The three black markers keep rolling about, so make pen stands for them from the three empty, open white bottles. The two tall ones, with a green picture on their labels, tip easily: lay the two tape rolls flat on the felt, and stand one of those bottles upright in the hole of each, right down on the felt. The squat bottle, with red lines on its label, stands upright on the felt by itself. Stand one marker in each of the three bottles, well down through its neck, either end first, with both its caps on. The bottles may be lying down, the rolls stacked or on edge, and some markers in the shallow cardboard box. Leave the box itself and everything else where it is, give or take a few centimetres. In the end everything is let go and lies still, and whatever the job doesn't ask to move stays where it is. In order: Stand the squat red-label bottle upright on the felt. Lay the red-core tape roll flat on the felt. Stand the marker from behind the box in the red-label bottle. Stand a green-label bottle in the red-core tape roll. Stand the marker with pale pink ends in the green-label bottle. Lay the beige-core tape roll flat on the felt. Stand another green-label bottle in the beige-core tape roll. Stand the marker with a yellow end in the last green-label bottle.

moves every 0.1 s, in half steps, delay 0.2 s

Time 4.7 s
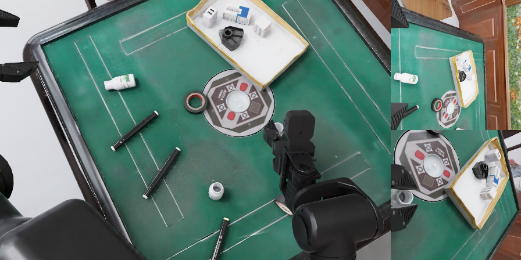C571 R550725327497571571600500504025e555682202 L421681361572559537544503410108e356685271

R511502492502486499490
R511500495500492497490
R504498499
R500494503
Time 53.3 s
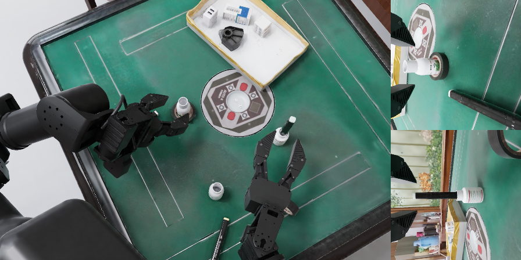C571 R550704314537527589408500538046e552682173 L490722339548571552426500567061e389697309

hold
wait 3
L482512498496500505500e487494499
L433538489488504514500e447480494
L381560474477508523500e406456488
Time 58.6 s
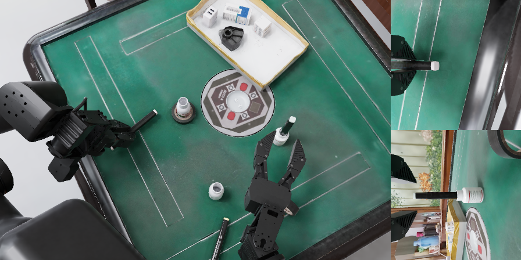C571 R550704314537527589408500538046e552682173 L459736328535589531433500575016e366684306

L502492503
hold
hold
hold
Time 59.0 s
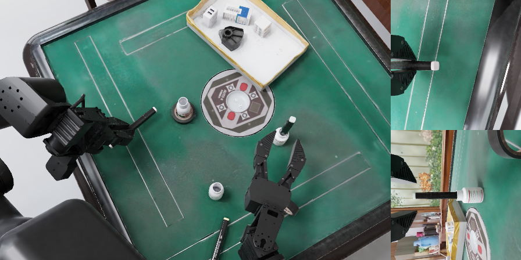C571 R550704314537527589408500538046e552682173 L459734329535588531433500575016e366683307

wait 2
L504496502e502500503
L510494500497496495490e503502500
L518490497491490491490e503506498
L527486496488482486490e505510494
L534480500486476483490e509514491
L542474500481474479490e512518489
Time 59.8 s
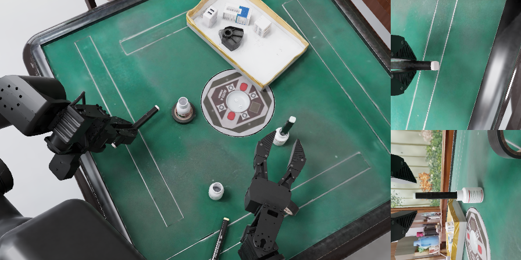C571 R550704314537527589408500538046e552682173 L462732329538588530430506571016e366683307

L547466504478470476490e514520488
L550462509474464474490e515522487
L550458511470462472490e517522486
L549454517469460470490e517524483
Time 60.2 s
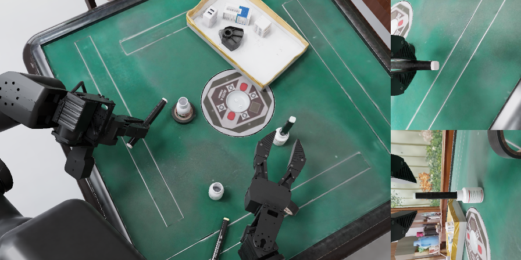C571 R550704314537527589408500538046e552682173 L471726329545585526419527553015e369687305

L548450520465458468490e522526482
L545448522461456469490e523526481
L540450528459454470490e526526482
L534452530456454470490e529526482
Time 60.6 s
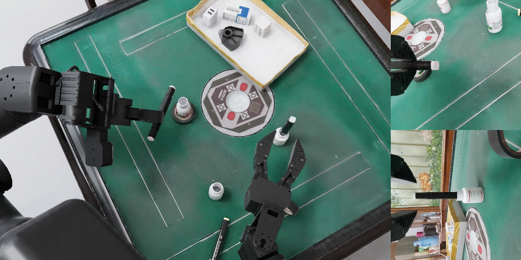C571 R550704314537527589408500538046e552682173 L482716332556580521417553518016e373692302

L529454531454456469490e529526482
L525458531452458470490e532526482
L520462532450458474490e534524483
L516468530448460475490e534524483
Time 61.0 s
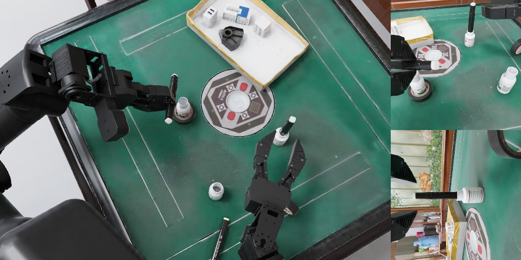C571 R550704314537527589408500538046e552682173 L488706338567573516432568473016e378697298

L513472525448462475490e533522481
L509480523448466475490e532520480
L508484519448470478490e532518482
L506490515450472481490e533516484
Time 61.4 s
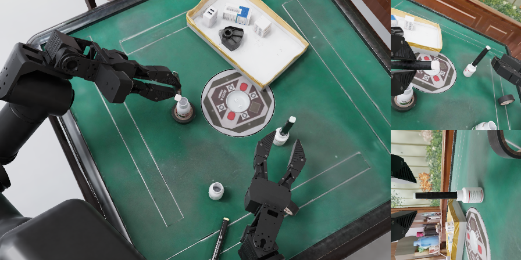C571 R550704314537527589408500538046e552682173 L491700343576565510458560432016e385702294

L506492508451474483490e531516485
L505494504454478484490e528514485
L506496501458482486490e528512488
L506498498460484489490e526510489
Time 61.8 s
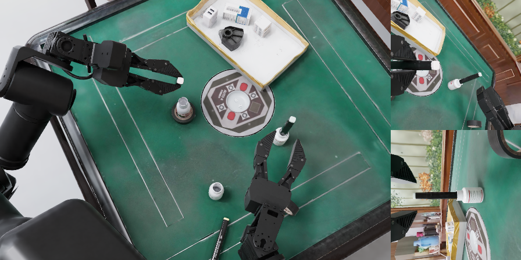C571 R550704314537527589408500538046e552682173 L493698346583556502482531407016e392705291

L507498495466488490490e523508491
L505498494471490491490e520508491
L504500495475492493490e516506491
L504500495482496496490e511504495
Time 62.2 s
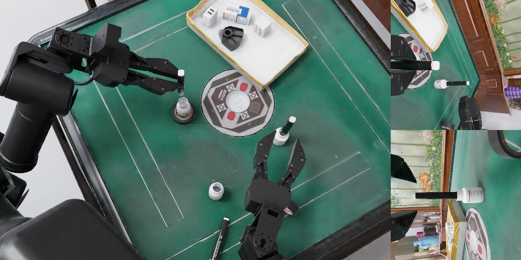C571 R550704314537527589408500538046e552682173 L494698345586550498492510401016e396707289

L502500496490498497490e505502497
Le502502496
hold
hold
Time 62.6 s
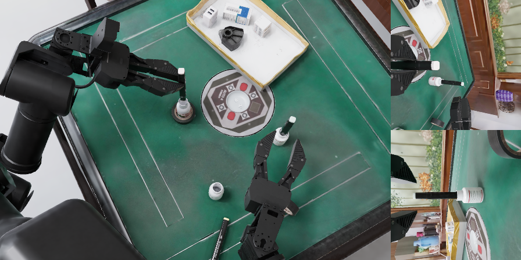C571 R550704314537527589408500538046e552682173 L494697344588547496495500400016e398708288

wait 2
L499508498
L499514498
L499516498
L499516498e479496498
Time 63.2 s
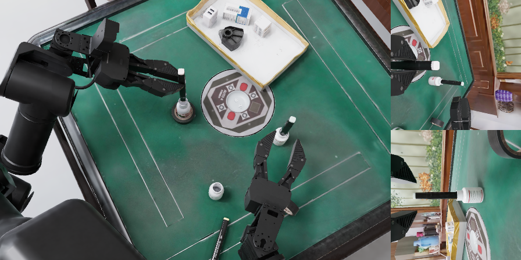C571 R550704314537527589408500538046e552682173 L494698344588547495495500400016e397708287

L500518500e474494499
L497522502
L498524501
L500524500
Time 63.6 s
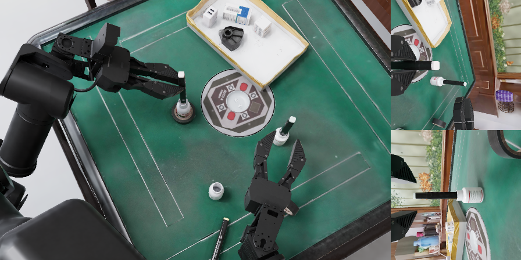C571 R550704314537527589408500538046e552682173 L494701344588547495495499400016e395707286

L499524498e479496495
L500518497e477494502
L497518500
L500516500
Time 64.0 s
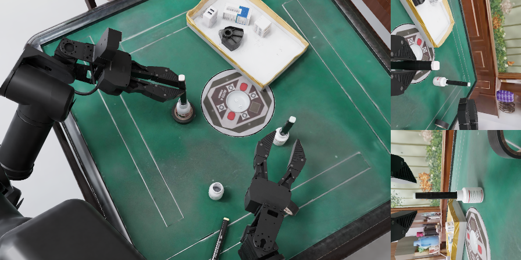C571 R550704314537527589408500538046e552682173 L494706344588547496495499400016e393707284

L502518499
L500516497
L500516497e482494503
L499520498e479492505
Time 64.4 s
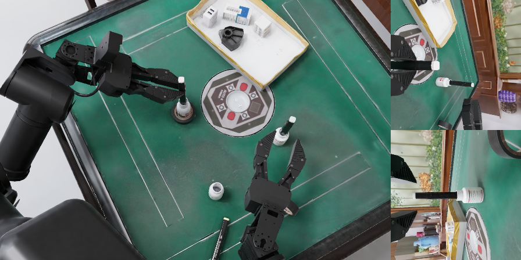C571 R550704314537527589408500538046e552682173 L494708344588547496495500400016e390706284

L497516500
L502510499
L502510499
L500510497
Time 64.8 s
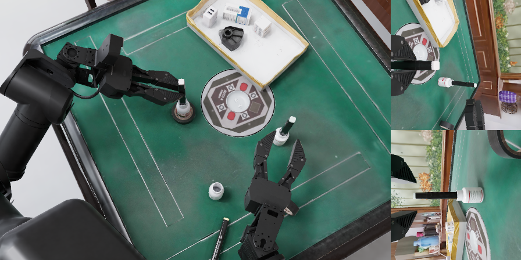C571 R550704314537527589408500538046e552682173 L494710344588547496495499400016e388706284

L499508498e486494505
L502508499e485492506
L500510500
L500508497
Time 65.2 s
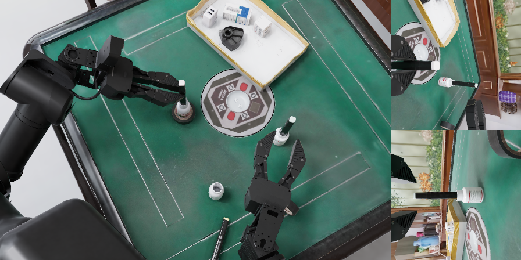C571 R550704314537527589408500538046e552682173 L494712344588547496496499400016e387705284

L499506498
L502506499
L502508499
L502508499
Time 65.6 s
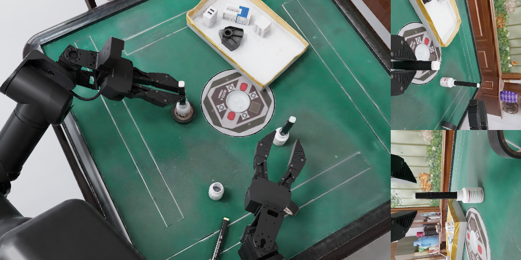C571 R550704314537527589408500538046e552682173 L494713344588547496495499400016e386705284

L500508500e488494504
L500506500e486494505
L499508498
L500506497
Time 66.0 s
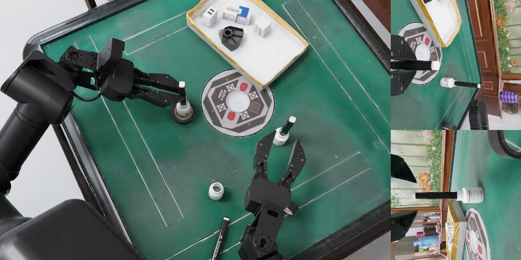C571 R550704314537527589408500538046e552682173 L494714344588547496495499400016e385704284

L500504497
hold
hold
hold
